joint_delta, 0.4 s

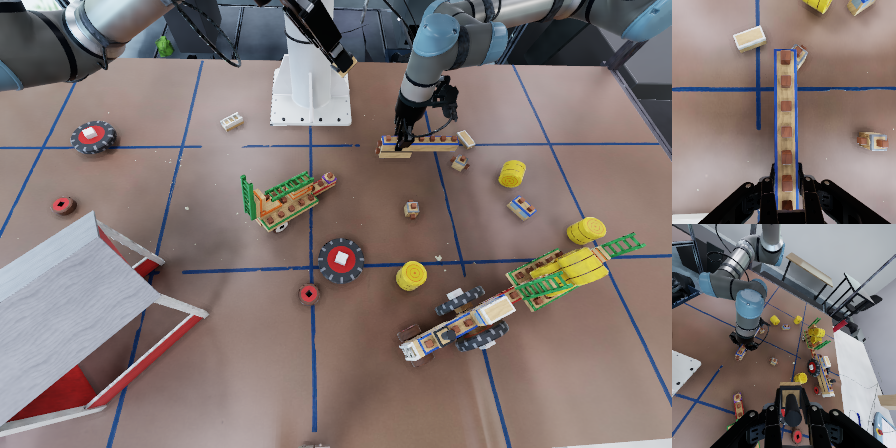R joints 37 -44 116 -75 117 -29, 409 47 430, 16 66 -73, 88 24 40, 31. L joints -18 -99 -119 -96 -102 -166, 259 249 75, 1 1 -100, 100 -3 1, 32. Camera 803 5 700, -42 7 -90, 6 100 5

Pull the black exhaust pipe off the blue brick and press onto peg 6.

R500500500500500500493 L344324655554389619490
